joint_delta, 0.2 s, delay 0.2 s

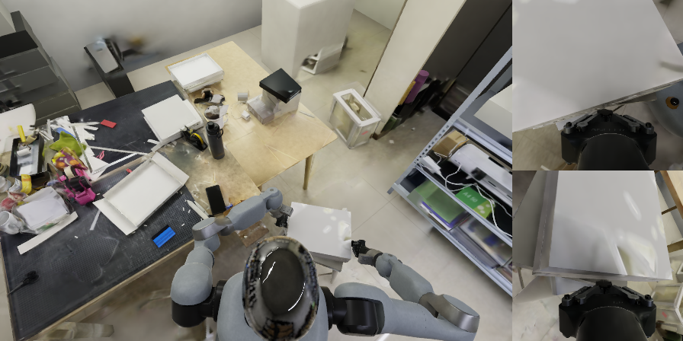R joints -68 19 -18 82 -8 10 -2, 400 -425 -112, 62 28 -73, 78 -11 61, 0. L joints 23 -81 38 -59 20 17 67, 453 -94 -108, -8 -33 -94, -91 42 -6, 0. Camera -92 35 1283, 55 4 -84, 6 -100 0

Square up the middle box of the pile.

R501506500511503511506500 L503491496490494494495500
